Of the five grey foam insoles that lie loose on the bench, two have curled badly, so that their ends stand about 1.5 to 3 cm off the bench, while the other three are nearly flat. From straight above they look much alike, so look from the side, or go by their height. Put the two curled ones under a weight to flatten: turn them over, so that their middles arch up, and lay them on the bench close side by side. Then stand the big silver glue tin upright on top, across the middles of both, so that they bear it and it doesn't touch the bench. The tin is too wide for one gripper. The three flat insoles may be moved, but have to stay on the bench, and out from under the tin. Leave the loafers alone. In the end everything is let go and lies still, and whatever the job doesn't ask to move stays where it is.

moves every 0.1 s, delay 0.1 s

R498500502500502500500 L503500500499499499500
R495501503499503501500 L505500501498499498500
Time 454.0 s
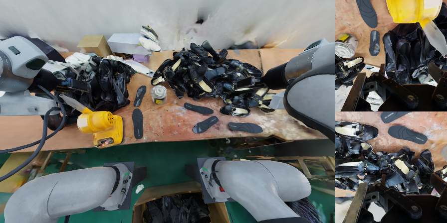C562 R589583327495588548400498495088e584541177 L407582318496588548400499493088e433539170

R489503507498508502500 L512500502495497494500
R483505511497512503500 L519501503492495491500
R475509516496517505500 L529499506488493487500
R470512521496520506500 L537497510486492484500
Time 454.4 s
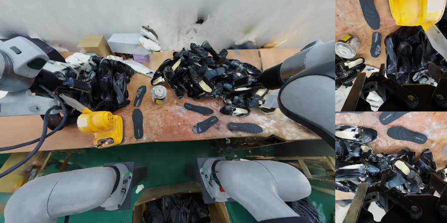C562 R586584328498589546400496504088e582538179 L410584318499590543401505489088e433536173

R469516523495523507500 L543497513483491482500
R470520524494525507500 L545497515482490482500
R473522523494526507500 L545498515481490481500
R474524523494527508500 L545499515481490481500
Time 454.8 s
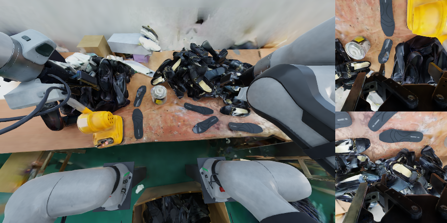C562 R576591332503591541404491527088e578532185 L421584320512595530404519478088e431529181

R475525522494527508500 L545499514482490481500
R476527521494526508500 L545499513482490481500
R476529520495526508500 L545499512482490481500
R477530519495526509500 L545498512482490481500
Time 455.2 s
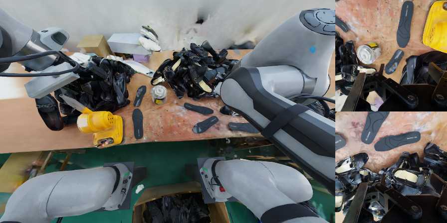C562 R568602336507594533417487554088e571525196 L434586323530594515414533462088e428521193

R478532518495526509500 L545498512482490481500
R479532518495526509500 L544499512482490480500
R480533518495526509500 L544499512481490480500
R480534519494526509500 L543500511481490480500
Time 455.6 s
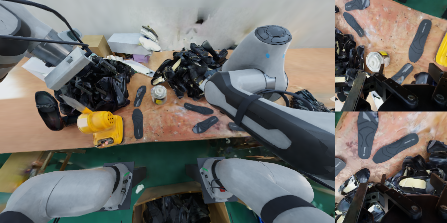C562 R563612339508596526434485574088e567521206 L446587325547588504426541448088e427517204

R480535519494526509500 L542500512481490480500
R481536519494526509500 L542499512482490481500
R481537519495526509500 L542499512482490481500
R482538519495527510500 L542499511482490481500
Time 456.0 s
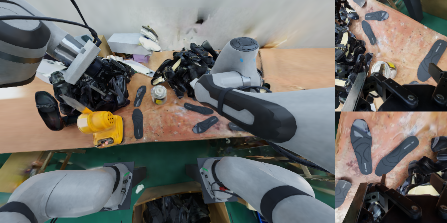C562 R559622341508598520453486587088e565517217 L456589328561579497438544435088e426515212

R483539519495527510500 L542500511482490480500
R483539518494527510500 L542500511482490480500
R484539519494526510500 L541501511482490480500
R485539519494526510500 L541501510481490481500
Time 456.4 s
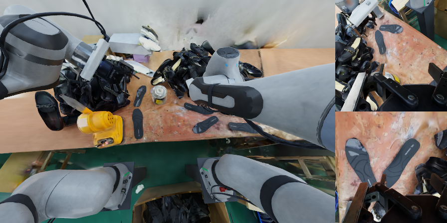C562 R556636344505599511482490598088e566514233 L469591331577563492457542420088e425513222

R486540520495526510500 L541502510481490481500
R488541520495526509500 L541503509482490481500
R490542520495525508500 L541503508482490480500
R492542520495524507500 L540504507482490480500
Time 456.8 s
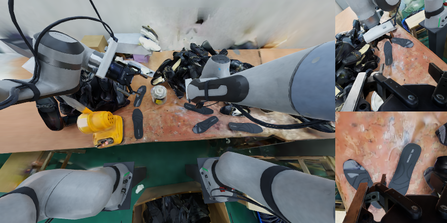C562 R553648347499600506508494600088e571514249 L481592334588546491473535410088e425513231

R493541520495520507500 L540504506482490480500
R493541520496517506500 L539504507482490480500
R494536520497512505500 L539504507482490481500
R495531518498508504500 L538503506482490481500
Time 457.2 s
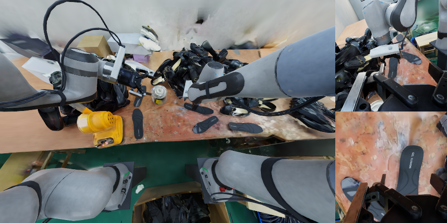C562 R552658349495600502523499597088e577516262 L490594337596529495487525404088e426513237

R497521515499505502500 L529501504486493486500
R499513513500503501500 L526500503488494487500
R499507511 L524498503489495488500
R498504509 L523497503490495489500
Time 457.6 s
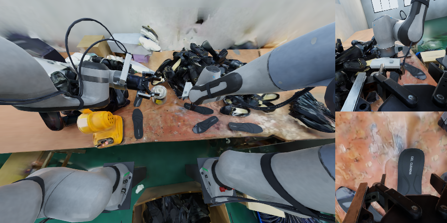C562 R552664351493600500527502596088e582519270 L498596338599516499497514401088e427514243

R498502508 L520498501491496491500
R498501507 L518498500492496492500
R498501507 L516497500493497492500
R498500507 L515497500494497493500
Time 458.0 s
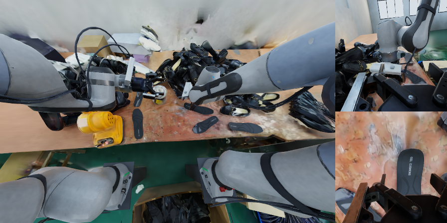C562 R552665352493600500527502596088e582520271 L502596339600509502502508400088e428514246

R499500507 L514497500494497493500
R499500506 L512497500495497494500
R499501506 L512497499495498494500
R499501506 L512497499495498494500
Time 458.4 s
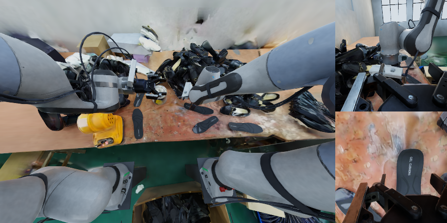C562 R552665352493600501527501596088e582520271 L505597339600504505504504400088e429514247

R498501506 L510496499496498495500
R498501506 L508497499497499496500
R498500506 L506496499497499497500
R498500506 L505496499498499497500
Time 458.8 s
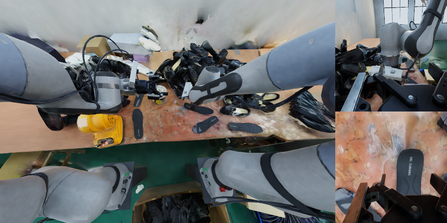C562 R552665352493600500527501596088e582520271 L506597340600502505505502400088e429515248

R499500506 L505495499498499497500
R499500506 L505496499498500497500
R499500506 L505496498498500498500
R499500506 L505496499
R499500506 L505496499
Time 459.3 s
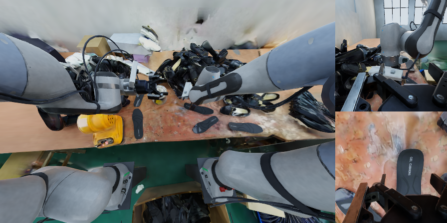C562 R552665352493600501527501596088e582520272 L506597340600502506506501400088e429515248

R498501505 L505496499
R498501504 L505496499
R499501502 L505496499
L505496499
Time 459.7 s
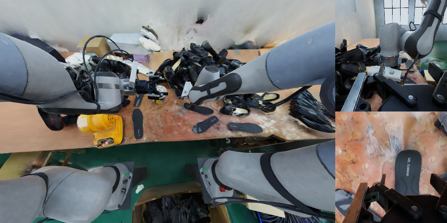C562 R551665353493600501527500596088e582520272 L507596340600502506506500400088e429515248

L503497499
L502498499
hold
hold
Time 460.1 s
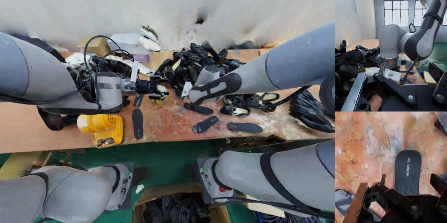C562 R551665353494600502527500596088e582520272 L508596339600501505505500400088e430515248

hold
R499503502
R499505503
R498511505
R497516506
R497514505
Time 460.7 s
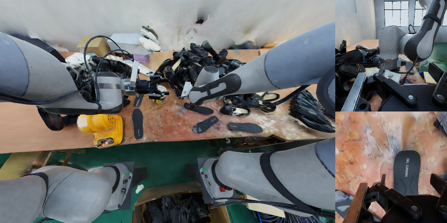C562 R551667354494600502527500596088e583521274 L508596339600501506506500400088e430515248

R496515504
R497514503
R498512503
R498510502
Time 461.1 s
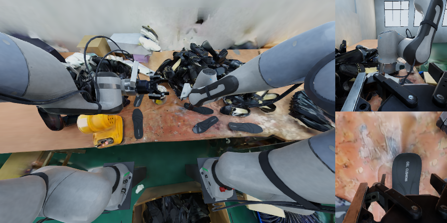C562 R551672355494600502527500596088e584524279 L508596339600501506506499400088e430515248

R499509502
R499509501
R499506501
R499506501
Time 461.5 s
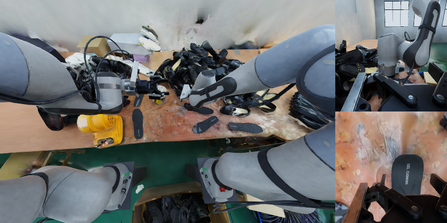C562 R551674355493600501527500596088e585525281 L508596339600501506506499400088e430515248

R499505501
R500503501
hold
hold
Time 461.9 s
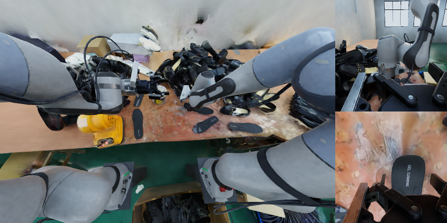C562 R551676355493600501527501596088e585526283 L508596339600501506506499400088e430515248

hold
hold
hold
R500499500500500500460
R500499500500500500460
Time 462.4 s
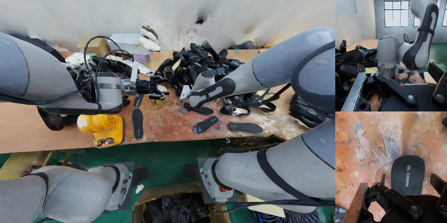C562 R550676356493600501527500596079e585526283 L508596339600501506506499400088e430515248

R500499499500500500460
R500499499500500500472
R500499499500500500487
R500499499500500500487
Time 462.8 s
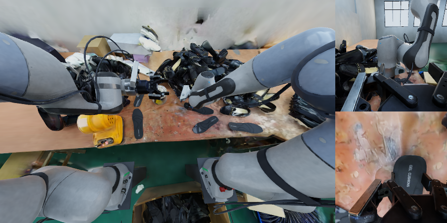C562 R550676356493600501527500596056e585526283 L508596339600501506506499400088e430515248

R500499499500500500487
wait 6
R500496499
R499492498
R499483497
R498474495
R499461493500500502490
R501451488500500504490
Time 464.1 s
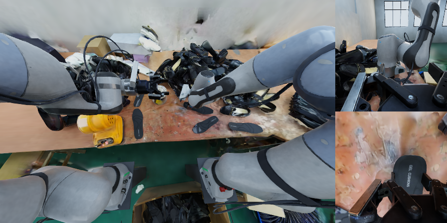C562 R548672357492600503528500596056e584524279 L508596339600501506506500400088e429515248

R503445484501499507490
R505443480501498510490
R505443478502497514490
R504444478503497517490
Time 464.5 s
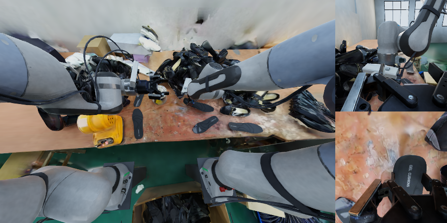C562 R546657356479598503528503596056e580518267 L508596339600501506506500400088e429515248

R502445480505497519490
R500445481505497521490
R497445483506497523490
R495444485506497524490
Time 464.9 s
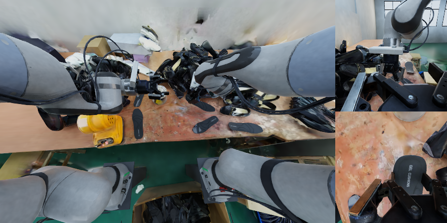C562 R545640351456589506525506597056e572514251 L508596339600501506506500400088e429515248

R492444486507497525490
R488444487507497526490
R484444487507497527490
R482443488507497527490
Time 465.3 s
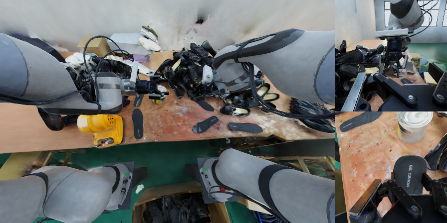C562 R543627349437577507522508597056e570513243 L508596339600501506506500400088e429515248

R480443489508498527490
R479443490508498528490
R477443490509498528490
R476443490509499528490
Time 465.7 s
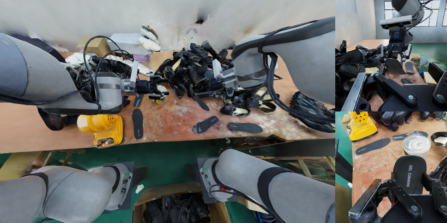C562 R538612346419558508517510598056e571513239 L508596339600501506506500400088e429515248

R474444490509499528490
R473445490509499528490
R470447491509499528490
R468449491509500528490
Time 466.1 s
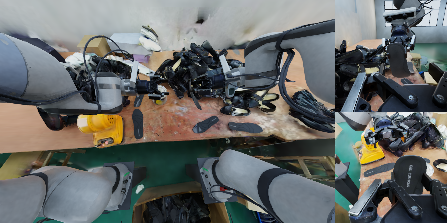C562 R531598343406534508512510599056e572513238 L508596339600501506506500400088e429515248

R465454492509500528490
R464458493509500527490
R470468495508501522490
R479477498506501518490
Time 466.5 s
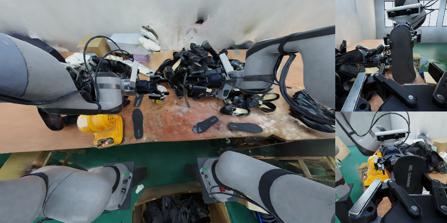C562 R520587340401511507508508599056e572513237 L508596339600501506506500400088e429515248

R486483501505502514490
R491486504505502512490
R492487505505502511490
R492488505505502511490
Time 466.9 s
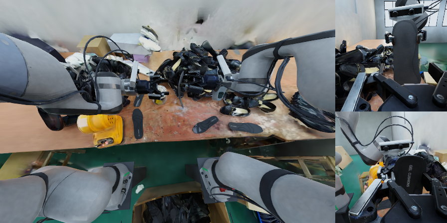C562 R516584339400503507507507599056e573513238 L508596339600501506506500400088e429515248

R491489505504502511490
R493490505504502510490
R496492505504502508490
R498492505504503506490
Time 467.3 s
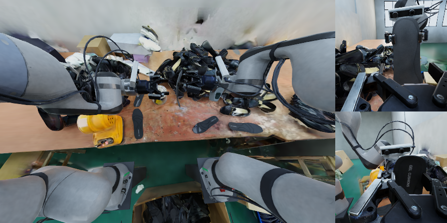C562 R514584339400498506506507600056e573513239 L508596339600501506506500400088e429515248

R500492506504503506490
R500491506504503505490
R500492505504503505490
R500492505504503505490
R500492505504503505490
R500492505503503505490
R500492505503503505490
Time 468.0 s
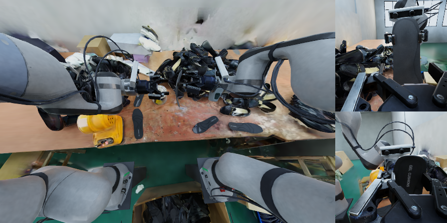C562 R514583339400497507507507600056e574513240 L508596339600501506506500400088e429515248

R500494504503502504490
R500494503503501504490
R500494503503501504490
R500495503502501504490
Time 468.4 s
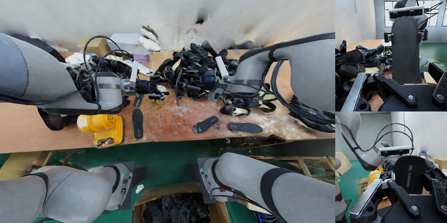C562 R513583339400496507507506600056e574513240 L508596339600501506506500400088e429515248

R500495504502502504490
R500495504502502504490
R500495503502502503490
R500495503502501503490
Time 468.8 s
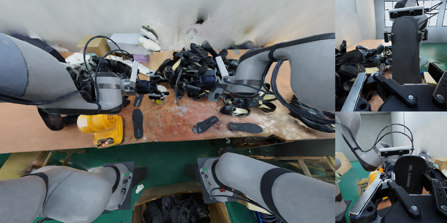C562 R513583340400495508507506600056e574513240 L508596339600501506506500400088e429515248

R500495503502501503490
R500495503502501503490
R500495503502501503490
R500495503502501503490 L503501500500499499500
R500496503502501503490 L506502500
R501498502 L513503499498499498500
R501499502 L520505498496498498500
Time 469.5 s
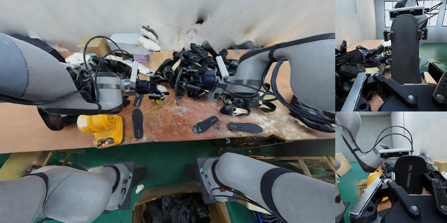C562 R513582340401494508508505600056e574513240 L508595339600500506506500400088e430515247

L525506499496498498500
L526507500496499499500
L522508502497499500500
L519508504
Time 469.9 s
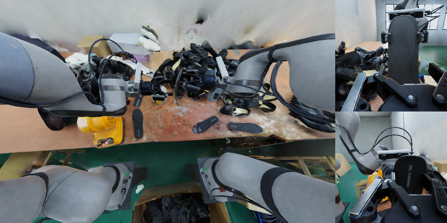C562 R513582340401493508508504600056e574513241 L514595337600498507507497400088e431515247

L516508506
L516508507
L517507507
L514507507
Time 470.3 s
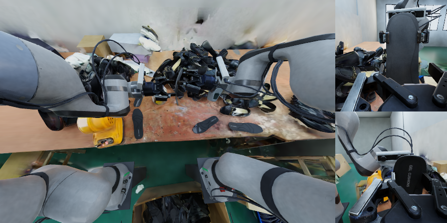C562 R514581340401493509508504600056e574513241 L516595337600497507507497400088e431515247

L515507508
L515507509
L513507509
L512507509
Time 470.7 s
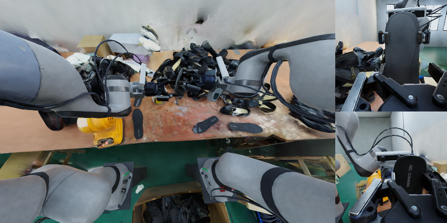C562 R514582340401492509508504600056e574513241 L518595337600497507507497400088e432515248

L510507509
L509507509
L509507509
L509507509
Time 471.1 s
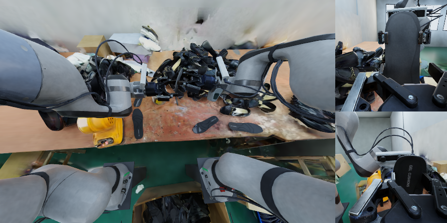C562 R514582340401492509508504600056e574513241 L519595337600498507507496400088e432515248

L508506507
L506504505
L502502503
hold
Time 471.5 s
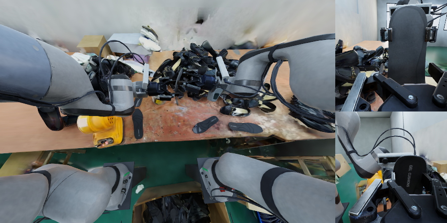C562 R514582340401492509508504600056e574513241 L521597339600498507507496400088e433515250

hold
hold
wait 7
L499499500500500500460
L499499500500500500460
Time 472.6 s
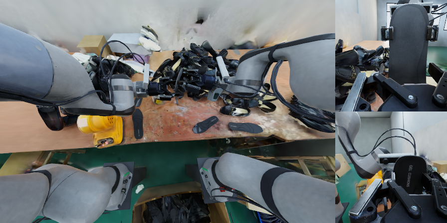C562 R514581340401492509508504600056e574513241 L521597339600498507507496400087e433516251

L499499500500500500460
L499499499500500500472
L499499499500500500475
L499499499500500500475
